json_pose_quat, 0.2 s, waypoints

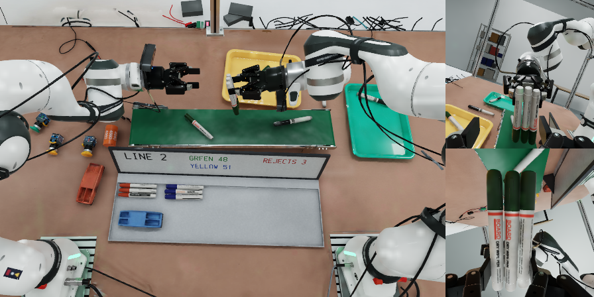R 523 -55 277, 0 96 -27, -96 8 27, 51. L 553 53 272, 0 -100 0, -94 0 35, 76. Camera 7 3 1092, 34 -3 -94, -1 -100 3
{"right": {"position": [0.523, -0.055, 0.277], "rotation": [0.362, -0.478, 0.638, 0.482], "gripper": 0.051}, "left": {"position": [0.553, 0.053, 0.272], "rotation": [0.580, 0.580, -0.405, 0.403], "gripper": 0.076}}

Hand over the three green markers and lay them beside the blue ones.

{"right": {"position": [0.558, -0.030, 0.299], "rotation": [0.406, -0.407, 0.580, 0.577], "gripper": 0.011}, "left": {"rotation": [0.581, 0.580, -0.405, 0.403]}}
